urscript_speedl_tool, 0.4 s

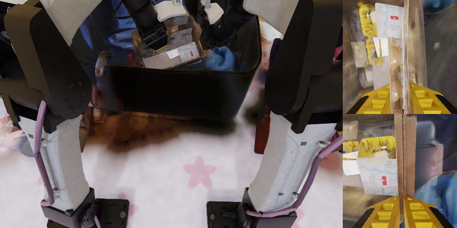R 108 414 457, -31 88 35, 89 15 42, 4. L -40 357 408, 28 95 16, 33 6 -94, 13. Camera 530, -2 90 44, 100 2 0

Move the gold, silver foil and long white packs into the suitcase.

speedl(in_tool([0.000, -0.001, 0.001, 0.00, 0.00, 0.00]), a=5) # right
rq_move(255) # right
speedl(in_tool([-0.013, -0.017, -0.042, 0.14, 0.03, 0.04]), a=5) # left
rq_move(255) # left
